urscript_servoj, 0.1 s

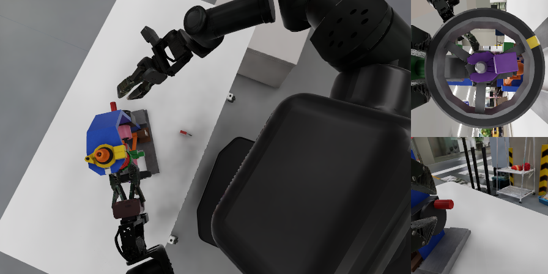R joints -31 -49 56 -76 -141 26 -3, 513 -140 153, 53 69 -49, -41 -30 -86, 36. L joints -33 39 -94 -61 -126 59 12, 420 52 180, 55 -84 1, 84 55 0, 26. Camera 161 16 958, 7 -16 -98, -93 -38 0
servoj([-0.5487, -0.8544, 0.9791, -1.3268, -2.4649, 0.4503, -0.0531]) # right
rq_move(160) # right
servoj([-0.5673, 0.6790, -1.6437, -1.0617, -2.2062, 1.0216, 0.2155]) # left
rq_move(186) # left

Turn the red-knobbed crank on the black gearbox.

servoj([-0.5386, -0.8756, 0.9715, -1.3488, -2.4747, 0.4460, -0.0534]) # right
rq_move(158) # right
servoj([-0.5669, 0.6784, -1.6435, -1.0608, -2.2059, 1.0219, 0.2158]) # left
rq_move(255) # left
